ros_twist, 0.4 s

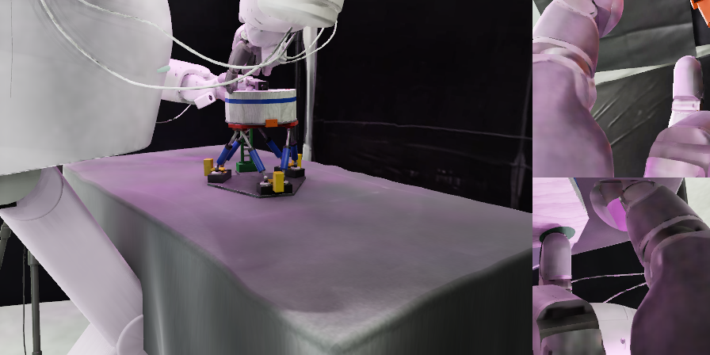R 355 9 232, -12 32 -94, -75 -65 -12, 24, tips -49 -80 195, -46 -111 194, -27 -78 95, -8 -80 90, 11 -87 79. L 499 151 231, -34 -94 -4, 87 -30 -38, 43, tips -54 69 195, -53 122 195, -30 81 94, -8 84 90, 10 90 79. Camera -225 -891 267, 58 78 -22, 80 -60 0

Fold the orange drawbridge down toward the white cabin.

right_twist: {linear: {x: -0.001, y: 0.000, z: 0.046}, angular: {x: 0.00, y: 0.00, z: 0.00}}
right_gripper: {position: 0.027}
right_thumb: {thumb_x: 0.000, thumb_y: 0.000, thumb_z: 0.000}
right_index: {index_x: 0.000, index_y: 0.000, index_z: 0.000}
right_middle: {middle_x: 0.000, middle_y: 0.000, middle_z: 0.000}
right_ring: {ring_x: 0.000, ring_y: 0.000, ring_z: 0.000}
right_little: {little_x: 0.000, little_y: 0.000, little_z: 0.000}
left_twist: {linear: {x: 0.000, y: 0.000, z: 0.000}, angular: {x: 0.00, y: 0.00, z: 0.00}}
left_gripper: {position: 0.046}
left_thumb: {thumb_x: 0.000, thumb_y: 0.000, thumb_z: 0.000}
left_index: {index_x: 0.000, index_y: 0.000, index_z: 0.000}
left_middle: {middle_x: 0.000, middle_y: 0.000, middle_z: 0.000}
left_ring: {ring_x: 0.000, ring_y: 0.000, ring_z: 0.000}
left_little: {little_x: 0.000, little_y: 0.000, little_z: 0.000}
